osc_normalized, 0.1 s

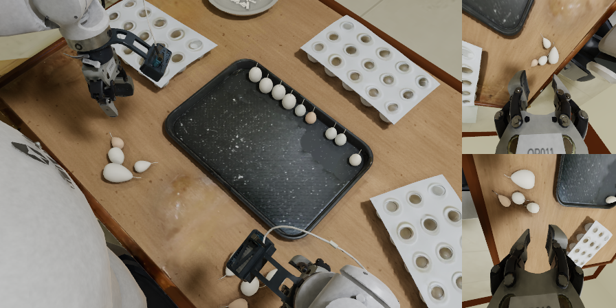R 308 -191 131, 19 33 -93, 97 8 23, 31. L 309 271 158, -8 -24 -97, -77 -60 21, 47. Camera 128 -224 859, 33 33 -88, 71 -70 0

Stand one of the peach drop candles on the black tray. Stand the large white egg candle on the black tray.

[-0.038, 0.013, -0.026, -0.078, -0.010, 0.079, 0.51, -0.040, -0.021, -0.032, 0.077, 0.035, -0.021, 0.26]
